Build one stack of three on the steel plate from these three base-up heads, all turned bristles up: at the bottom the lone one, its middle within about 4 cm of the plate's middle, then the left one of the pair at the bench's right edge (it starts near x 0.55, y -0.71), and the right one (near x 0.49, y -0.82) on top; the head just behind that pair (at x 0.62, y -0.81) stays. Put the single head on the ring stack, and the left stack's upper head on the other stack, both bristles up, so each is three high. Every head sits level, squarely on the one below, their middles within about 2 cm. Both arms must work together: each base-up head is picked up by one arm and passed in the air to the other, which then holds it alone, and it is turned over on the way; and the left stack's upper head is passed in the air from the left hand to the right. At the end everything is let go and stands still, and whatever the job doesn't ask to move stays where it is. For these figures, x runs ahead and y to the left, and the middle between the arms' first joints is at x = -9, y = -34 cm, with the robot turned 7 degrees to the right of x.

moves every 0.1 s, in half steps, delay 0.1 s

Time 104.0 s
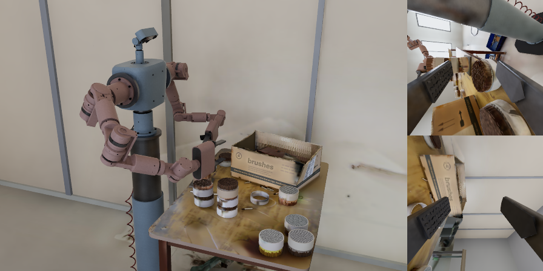C520 R523665656561499579500400499081e420630558 L498719780469539413504592539068e456684847

L478562493458468500500
L487542492470478498500
L492526494481486500500
L499512496491494499500
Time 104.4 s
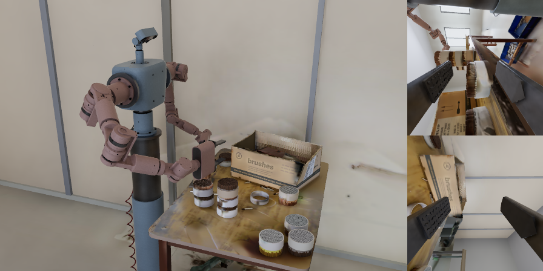C520 R523665656561499579500400499081e420630558 L494730778487513402501599513068e446685843

hold
hold
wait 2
L501502485500500500508
L503504471500500500508
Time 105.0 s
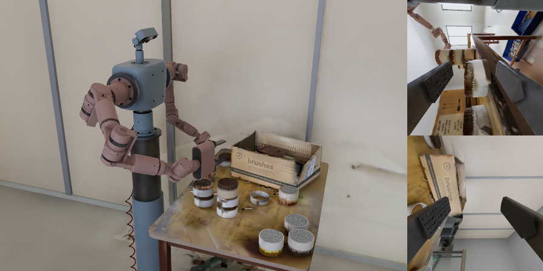C520 R523665656561499579500400499081e420630558 L494731778489511401502599511071e447685842

L502506453
L502508435
L499504443
L496500459
